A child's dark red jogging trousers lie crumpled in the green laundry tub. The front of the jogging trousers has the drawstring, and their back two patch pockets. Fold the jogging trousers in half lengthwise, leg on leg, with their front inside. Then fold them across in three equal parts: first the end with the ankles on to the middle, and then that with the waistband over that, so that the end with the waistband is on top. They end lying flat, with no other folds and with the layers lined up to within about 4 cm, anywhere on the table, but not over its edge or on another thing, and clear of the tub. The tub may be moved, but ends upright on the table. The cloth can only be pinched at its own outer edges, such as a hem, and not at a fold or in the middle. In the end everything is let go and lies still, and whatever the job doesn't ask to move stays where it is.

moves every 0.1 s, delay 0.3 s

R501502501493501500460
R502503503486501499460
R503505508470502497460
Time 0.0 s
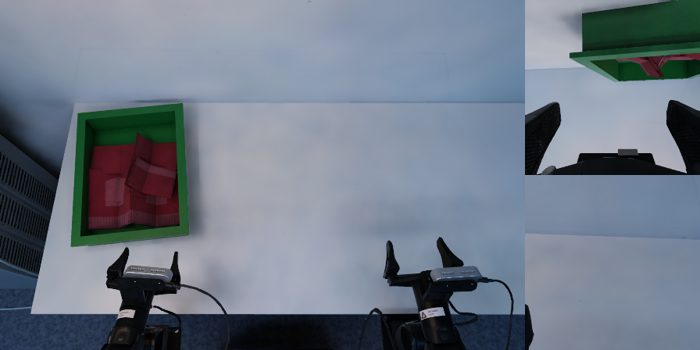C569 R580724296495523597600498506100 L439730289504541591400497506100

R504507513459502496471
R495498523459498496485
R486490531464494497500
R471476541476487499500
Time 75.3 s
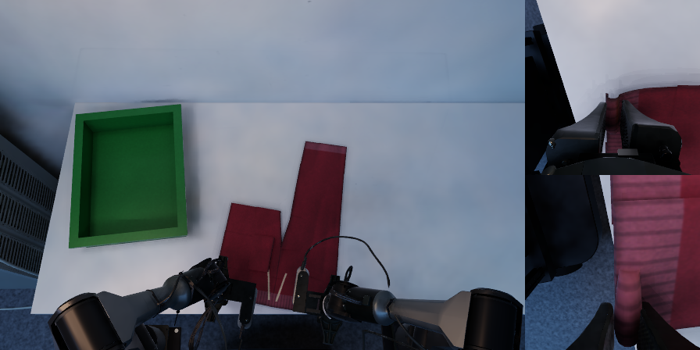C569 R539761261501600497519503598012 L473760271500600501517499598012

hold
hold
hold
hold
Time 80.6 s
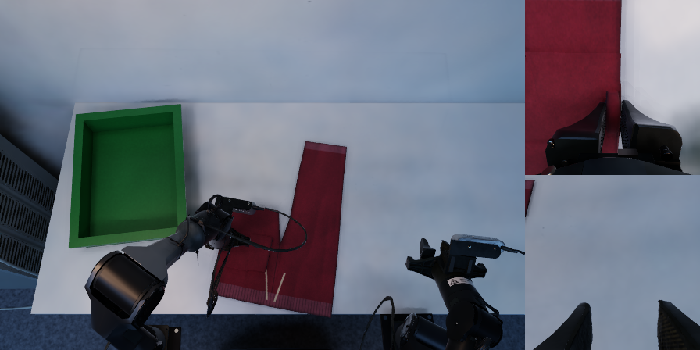C569 R588720293508570571599501489034 L474762302499600502402498517012

L500503497
L500503497
L499503498
L499502498
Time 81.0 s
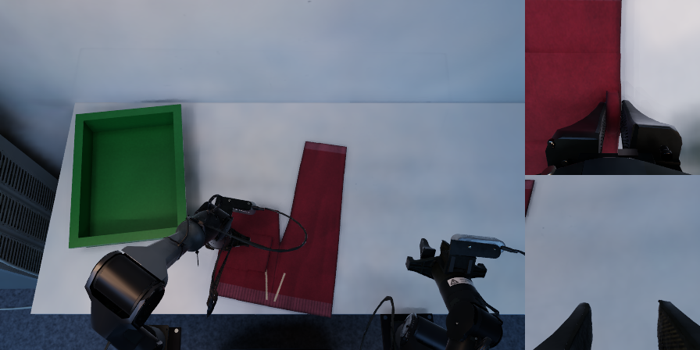C569 R588720293508570571599501489034 L474762302499600502402499517012

L499502498
L499502498
L499502498
L499502498
L500502498
L499502498
L499502498
L499502498
L499502498
L500495498
L501489498
L503474498
L506458498500500499490
L514443500501500497490
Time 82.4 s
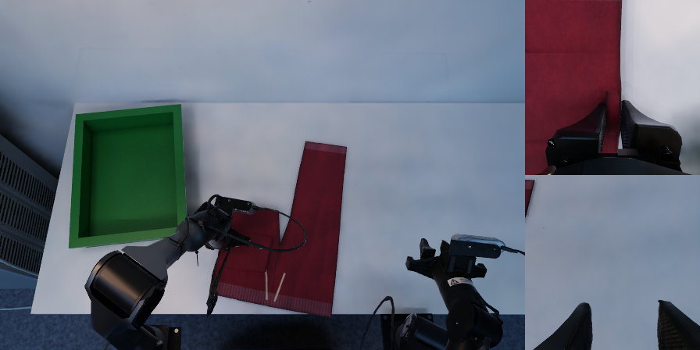C569 R588720293508570571599501489034 L474762302499600502401499517012

L521435501502500495490
L529433498502500494490
L535432495502500492490
L541438493501499488490
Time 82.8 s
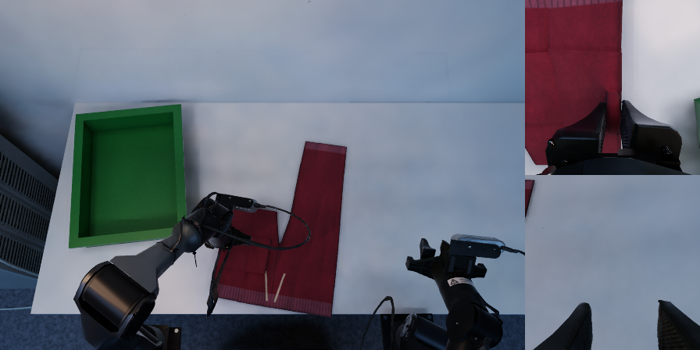C569 R588720293508570571599501489034 L476752301500600500402500518012

L545443491500499485490
L550451490500499484490
L554456489500499483490
L555466490500499487490
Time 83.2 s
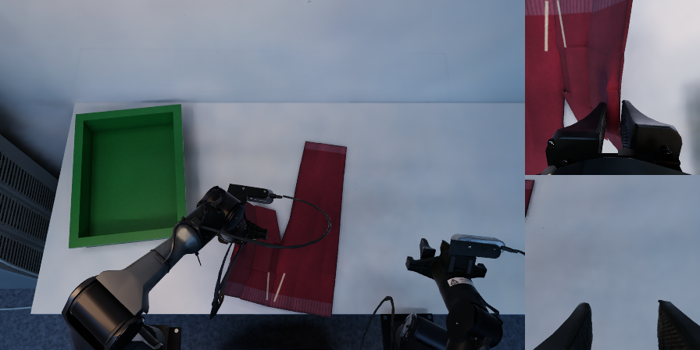C569 R588720293508570571599501489034 L488734300508600499402508517012

L555475490500500491490
L555488490500500496490
L554496489501499499490
L552506490502499503490
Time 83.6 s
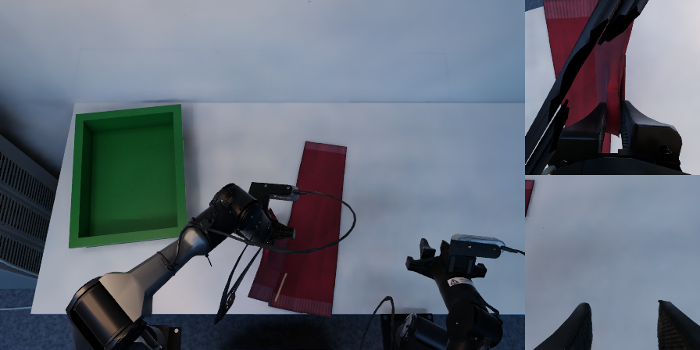C569 R588720293508570571599501489034 L505724297523597498404523517012

L550512492504499505490
L546521494506498507490
L542526494507498508490
L535528496507498508490
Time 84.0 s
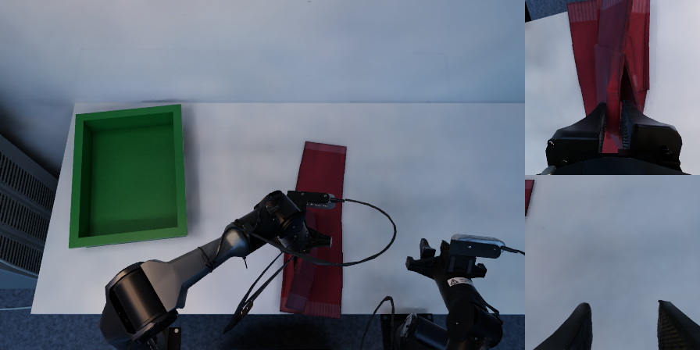C569 R588720293508570571599501489034 L523728293521598496404522516012

L530527498508498507490
L521517501507499505490
L515507502506499503490
L510497503504499500490
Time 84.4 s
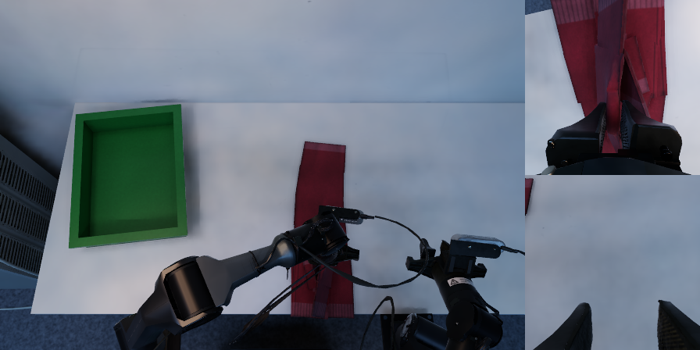C569 R588720293508570571599501489034 L536742290509600500402509516012

L508491503504499498490
L509489503503500497490
L509488503503500497490
L508488503503500497490
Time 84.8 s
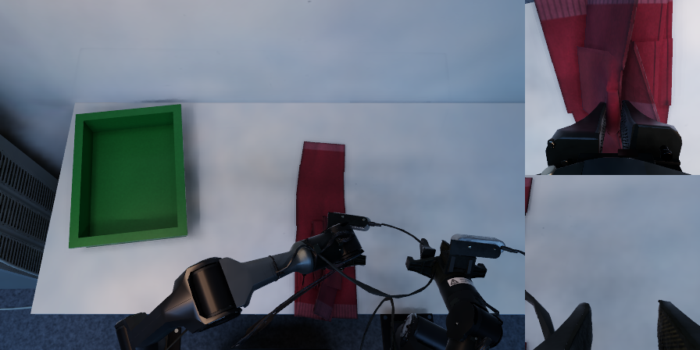C569 R588720293508570571599501489034 L538749289503600503401502515012

L507488503503500497490
L505489502503500497490
L503491502
L502493502
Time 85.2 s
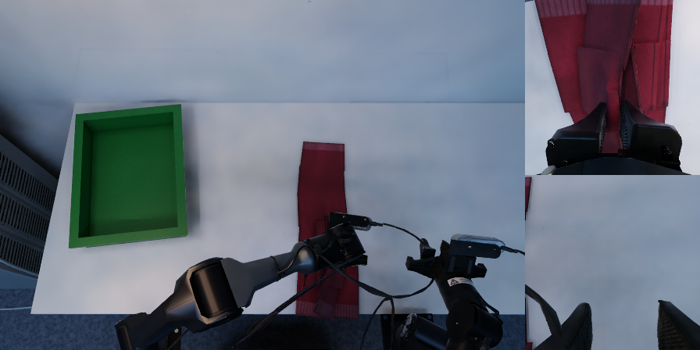C569 R588720293508570571599501489034 L539748290503600504401503515012

L502495502
L501497501
L500498501
hold
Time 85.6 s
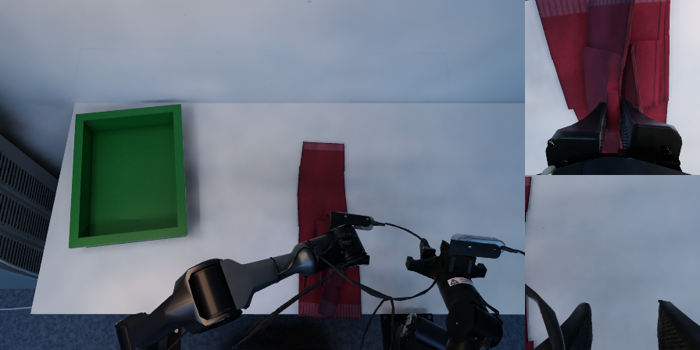C569 R588720293508570571599501489034 L540747290505600506401504515012

hold
hold
hold
hold
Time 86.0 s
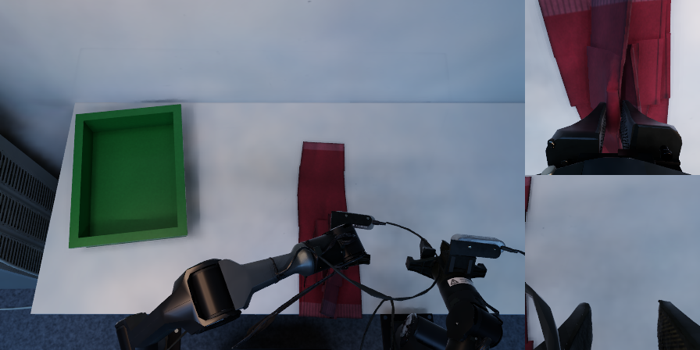C569 R588720293508570571599501489034 L540746290506600506401505515012

L496495500498501499490
L493490501497501498490
L482479504495502496490
L472471506493503494490
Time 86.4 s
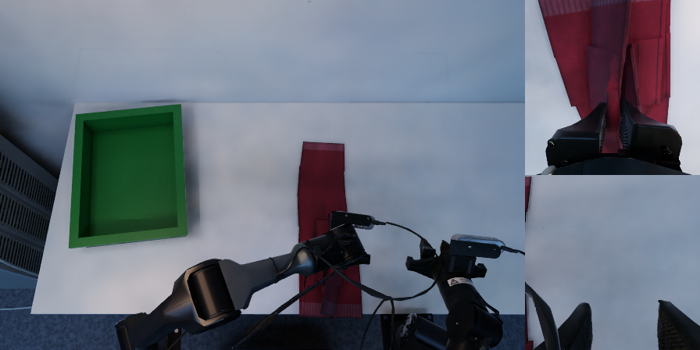C569 R588720293508570571599501489034 L540746290506600506401505515012

L465472508494502495490
L462475507496501496490
L462480505497501497490
L459487505498501500490
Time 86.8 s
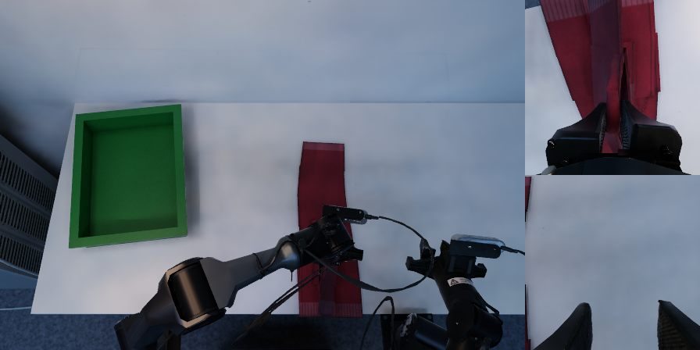C569 R588720293508570571599501489034 L535738291511599502402511517012

L458493506
L457497506499501503490
L457504507500500505490
L457509508500500507490
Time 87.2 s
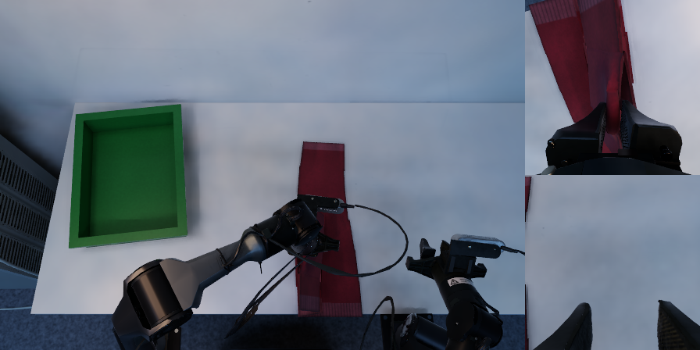C569 R588720293508570571599501489034 L522731293514599500402514517012

L456513508500501508490
L468510507500501506490
L470513507500501505490
L467517508500501505490
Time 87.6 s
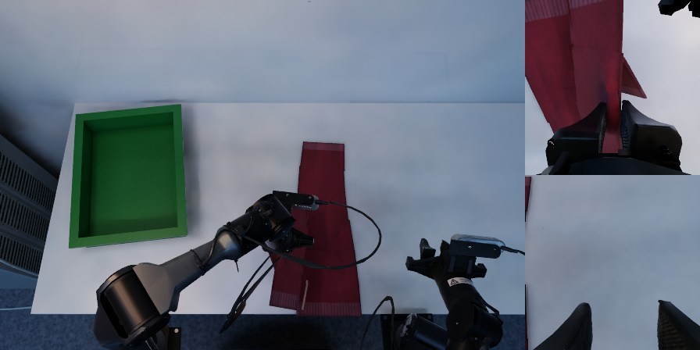C569 R588720293508570571599501489034 L508731295509600500402509516012

L464520508500501506490
L463524508500500505490
L464527508500500504490
L467526507500501503490
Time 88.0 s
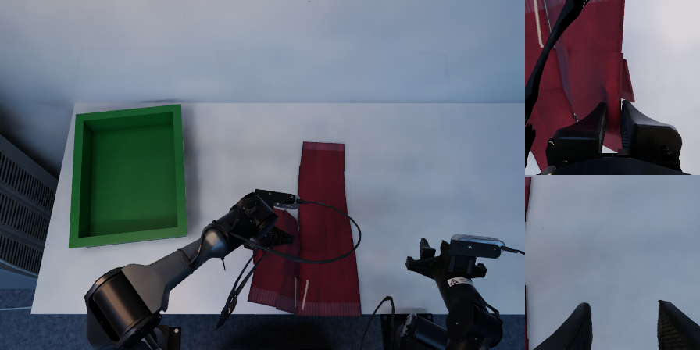C569 R588720293508570571599501489034 L497736297503600500401503517012

L469528507500501503490
L472527506
L475525505
L484517502
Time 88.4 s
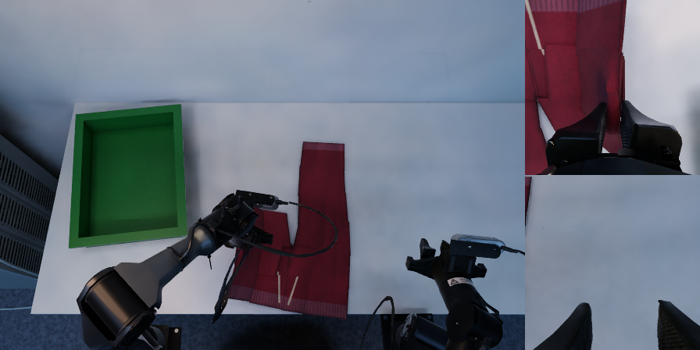C569 R588720293508570571599501489034 L486744299499600501401499516012

L487516501499501502490
L488517500
L487518500
L488517500
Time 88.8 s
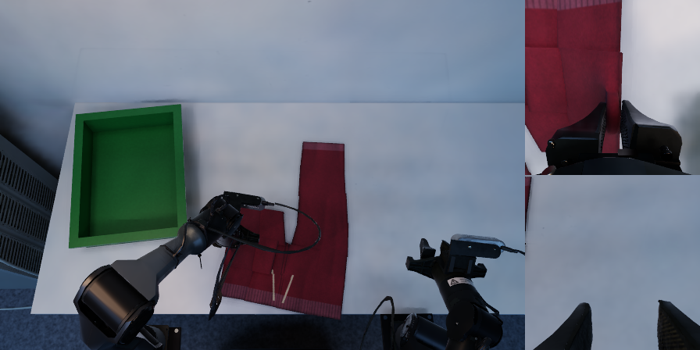C569 R588720293508570571599501489034 L480750301499600502401499516012

L489515499
L491513499
L491513498
L491513498
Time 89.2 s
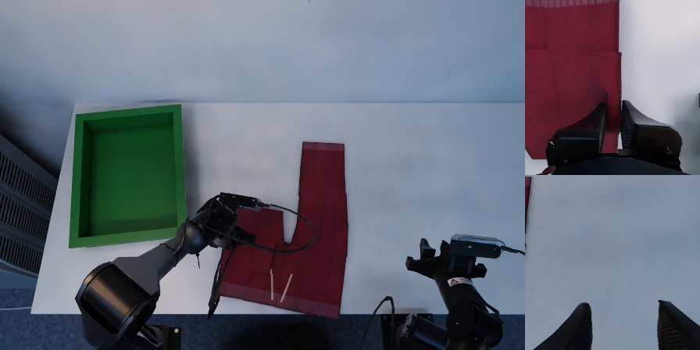C569 R588720293508570571599501489034 L477754302499600503401498517012

L490513498
L491511497
L493509497
L495507497498500502490
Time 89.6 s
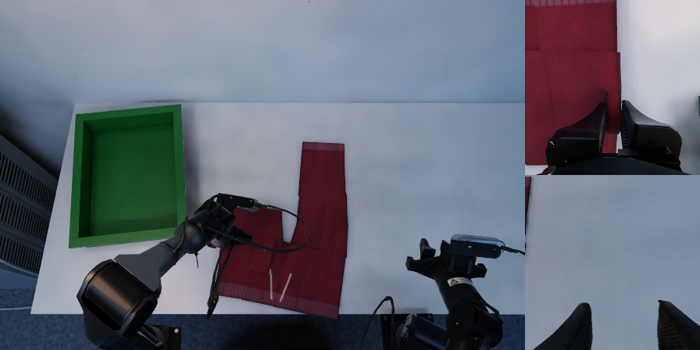C569 R588720293508570571599501489034 L476756302499600503401498517012

L495506497498500502490
L495506496498500502490
L495506496497500502490
L496505497
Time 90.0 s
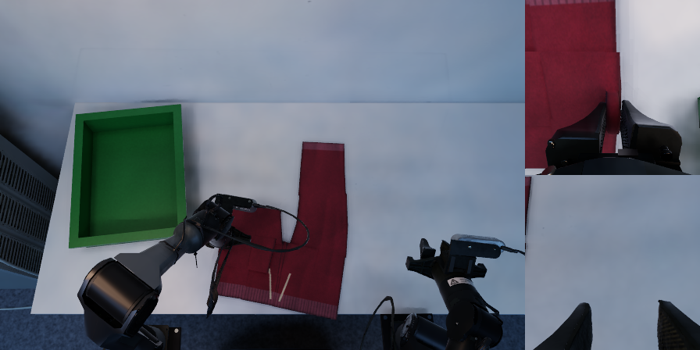C569 R588720293508570571599501489034 L475757302498600503401498517012

L497503498
L498501498
hold
hold
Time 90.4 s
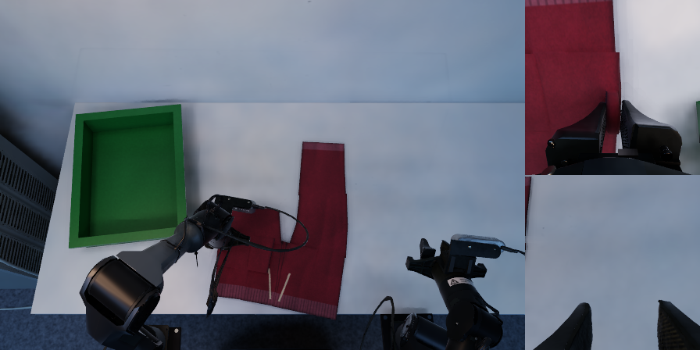C569 R588720293508570571599501489034 L474759302497600502402497517012

L500500499500500500523
L500500500500500500523
L500500500500500500516
hold
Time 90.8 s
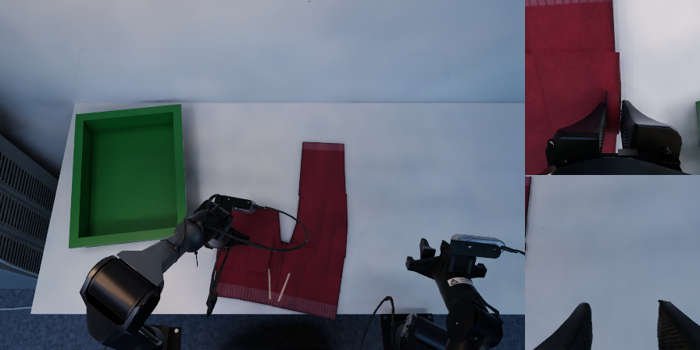C569 R588720293508570571599501489034 L474759302497600502402497517015

hold
hold
hold
L501494500
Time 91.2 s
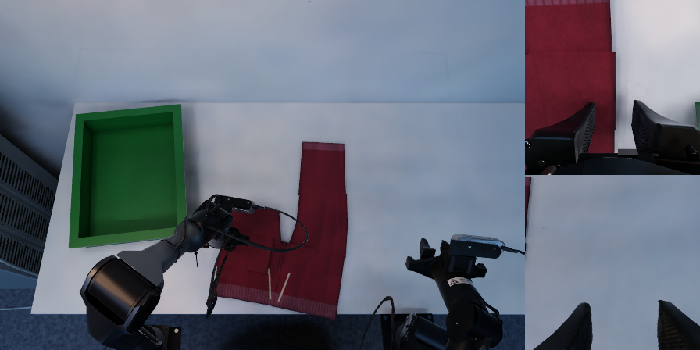C569 R588720293508570571599501489034 L474759302497600502402497517033

L501488500
R493499503498496502500 L500479496500500500520
R486498505496492504500 L501470493501500499520
R467494510490481509500 L500474481501500498510
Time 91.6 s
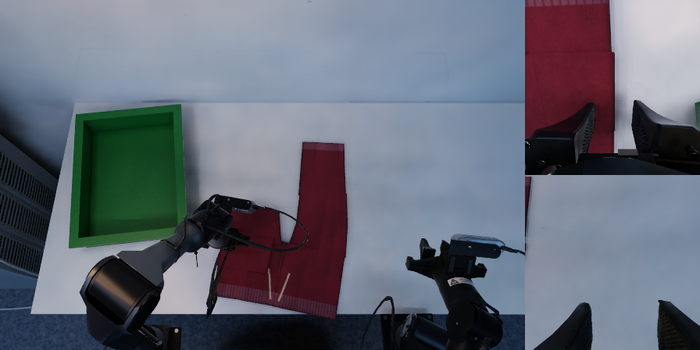C569 R588720293508570571599501489034 L473759301497600501402496517033

R451492514485472513500 L499480471
R438489515482465515500 L496491462
R433488514482462516500 L494499459
R445491509486469513500 L496501467500499498500
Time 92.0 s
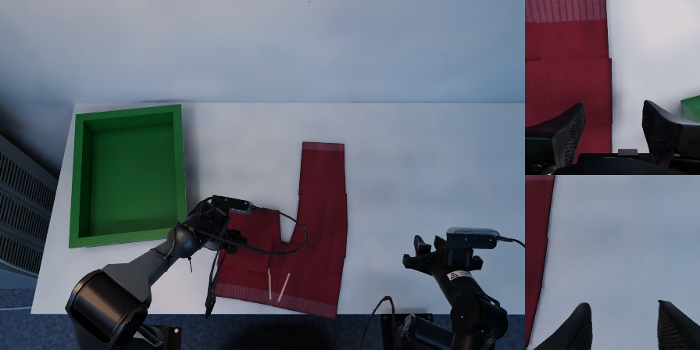C569 R583718295495574567600505501034 L473751298497600501402497518053

R458494504489477510500 L498501477
R476498500493487506500 L502499489501499497500
R488501499496493503500 L504498496501499497500
R495503498498497502500 L505498500
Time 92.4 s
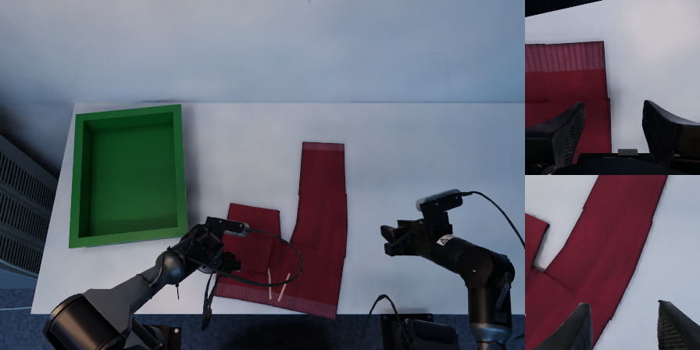C569 R564713300462581545591523535034 L470751285496600500402496518053

R497503498498498501500 L505498500
R497503498 L504498500
R497503498 L504498500
R498503499 L503498500
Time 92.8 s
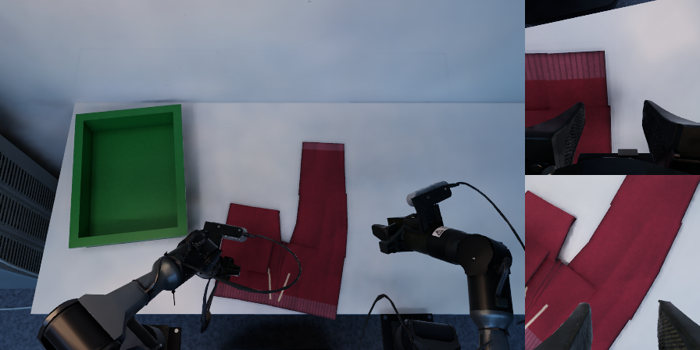C569 R560712300456581539587527541034 L469751283497600500402497518053

R499502499 L502499500
hold
hold
hold
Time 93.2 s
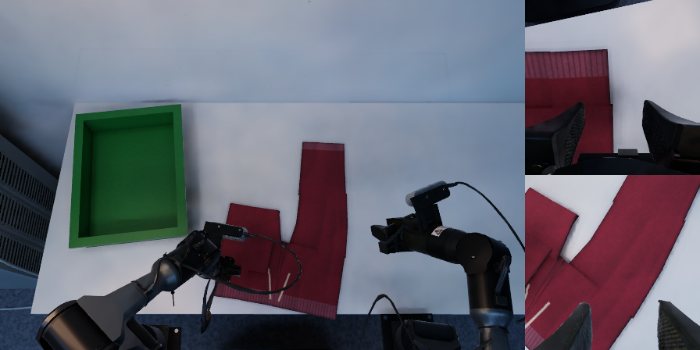C569 R560713300456581538587528541034 L470751284498600501402498518053

hold
L501504500501499500500
L502509499502499500500
L504516499503498501500
L503520499503498501500
L502521500503498501500
L501519500
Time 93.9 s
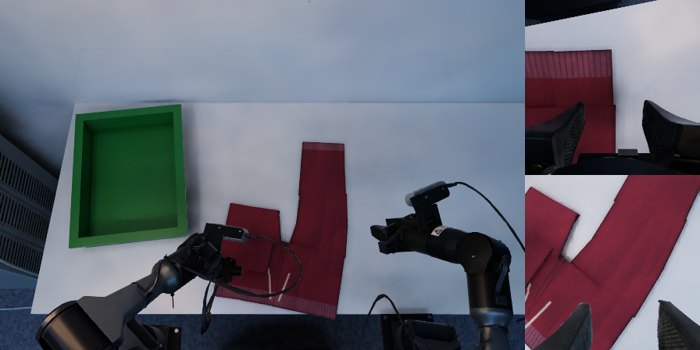C569 R560713300455581538586529541034 L471752283500600502401499516053

L501516501
L500513501
L499512500501500502500
L499512500
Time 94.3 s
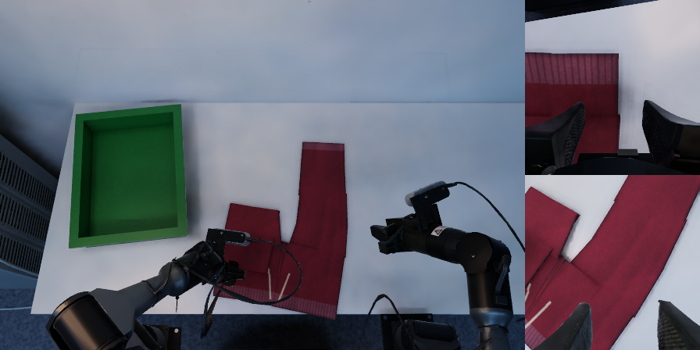C569 R560713300455581538586529541034 L472758283500600505401499513053

L499509500
L498508500
L498508500
L498507500500501501460
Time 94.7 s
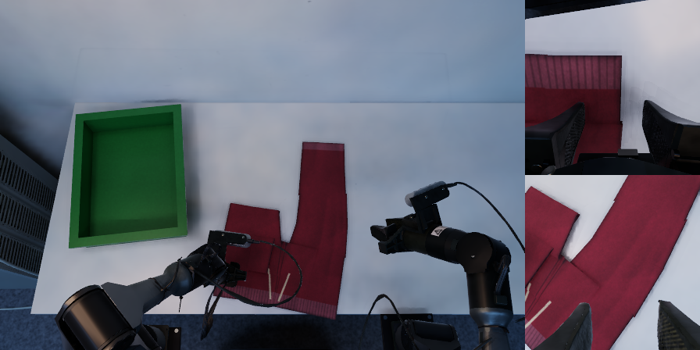C569 R560713299455581537586529541034 L473761283500600506401499512053

L498505500500501501460
L498504500500501502462
L497503500499501502481
L497503500499502502489
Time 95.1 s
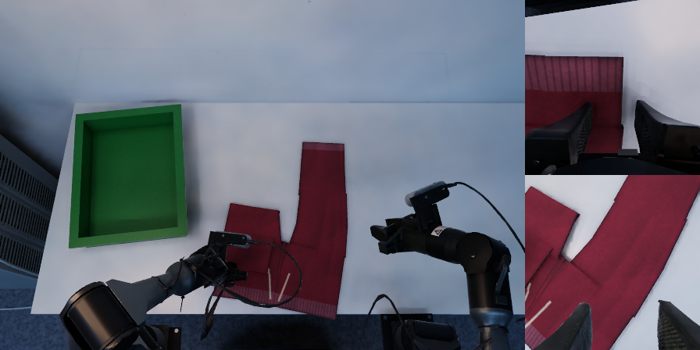C569 R560713299455581537586529541034 L473762283500600507401499512029

L498502500500502501489
L499501501500501501489
hold
hold
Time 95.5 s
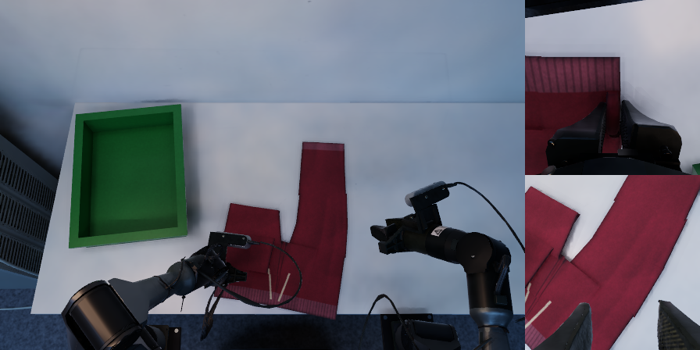C569 R560713299455581537586529541034 L473763282499600506401498512012

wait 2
L500494501499500501490
L501488501498501501490
L504472501495501502490
L506458499493502503490
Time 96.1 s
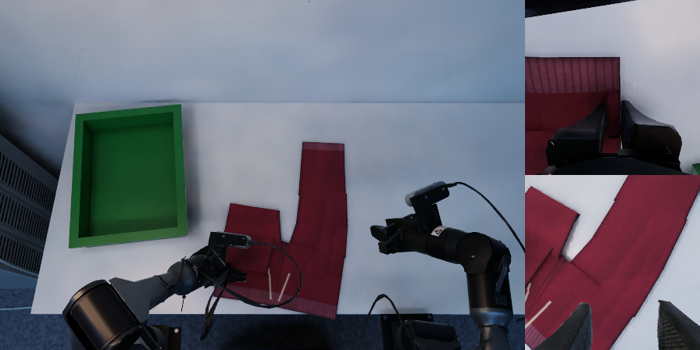C569 R560713299455581537586529541034 L473763283499600507401498513012

L513447497493501500490
L517442494493501497490
L525440491495501492490
L532439489496500488490
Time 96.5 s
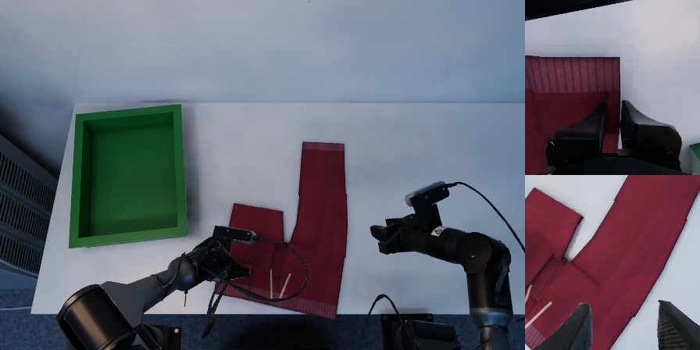C569 R560713299455581537586529541034 L475755284496600502401495516012

L540444487497500485490
L545449485497500484490
L550458485496500484490
L553464484496499485490
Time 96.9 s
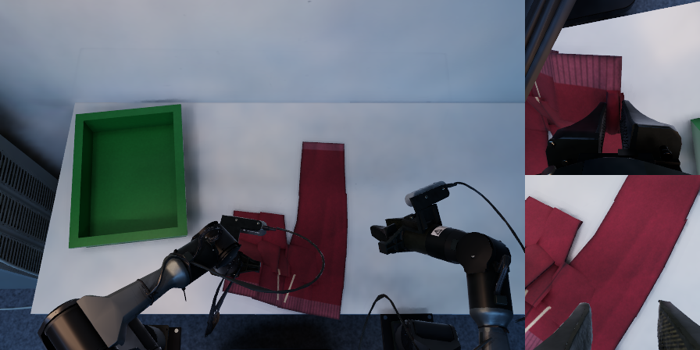C569 R560713299455581537586529541034 L483736283503600497401504517012

L555475485497499489490
L555485485497499494490
L555496485498499499490
L555503485499499501490
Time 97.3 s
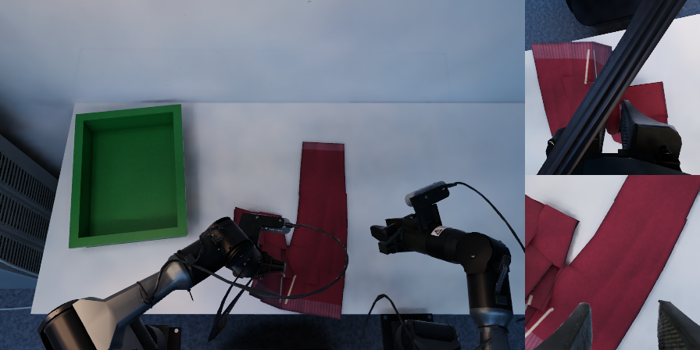C569 R560713299455581537586529541034 L499724280519598495404520518012

L552514486500499504490
L550521488501498506490
L545530490502498507490
L542535490503498508490
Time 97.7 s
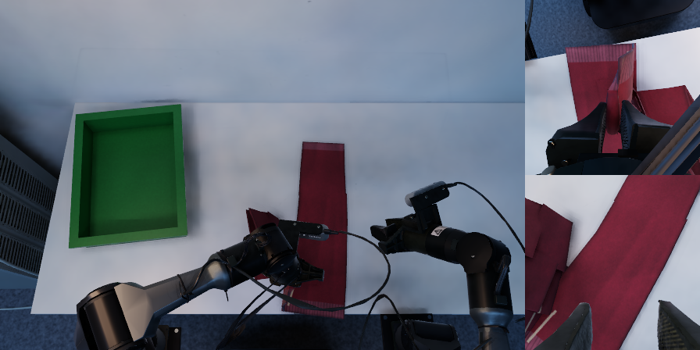C569 R560713299455581537586529541034 L517724276519598493404520518012

L534538491504498509490
L529537493505498508490
L520527495504498506490
L514517496503498504490
